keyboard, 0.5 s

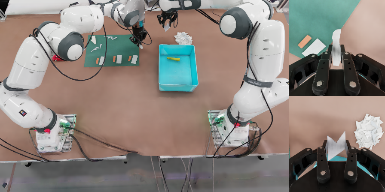R 138 869 956, 3 100 2, 97 -3 23, 42. L -53 944 862, 2 100 -3, 82 0 57, 17. Camera 1028, -2 90 43, 100 2 0

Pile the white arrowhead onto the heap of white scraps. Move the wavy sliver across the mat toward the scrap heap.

R> d91 f61 w25 q12 x40 L> d26 f26 w2 i3 e23 l1 x17
